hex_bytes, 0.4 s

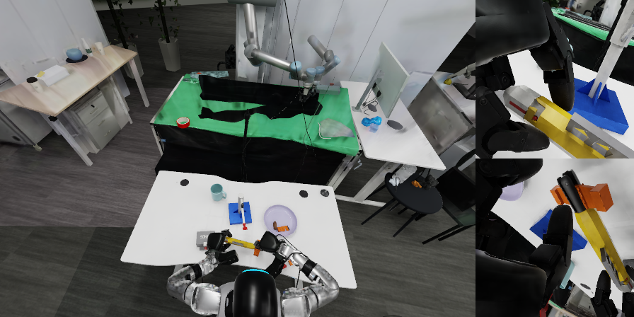R 159 1051 326, 2 99 12, -95 -2 32, 37, tips -10 61 132, -9 107 130, -48 45 62. L -18 1077 378, 47 82 33, -17 45 -88, 27, tips 5 -71 131, 6 -103 130, -40 -46 63. Camera 1163, 2 75 66, 100 -2 0

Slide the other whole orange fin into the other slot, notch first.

749620886804847A4A91D8008008008008008008008008007DF8497EB5BD7FA748FF7800800800800800800800800800
